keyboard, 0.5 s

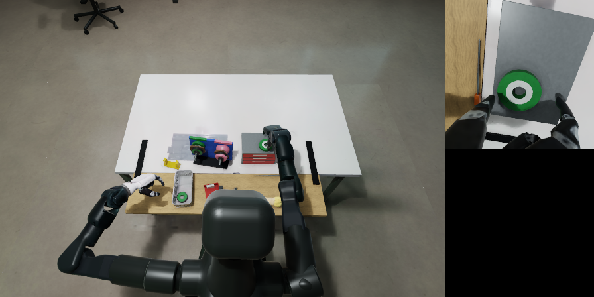R 202 1101 734, 0 100 -3, -16 2 99, 80, tips 8 75 177, 7 171 186, -5 90 119, -23 94 124, -42 95 121. L -293 1082 470, 47 87 -16, 29 2 96, 38, tips -14 107 165, -14 169 173, 1 110 113, 22 112 112, 38 116 113. Camera 1257, -1 85 53, 100 1 0

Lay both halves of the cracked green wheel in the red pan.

R> d1 f13 x1 L> z4
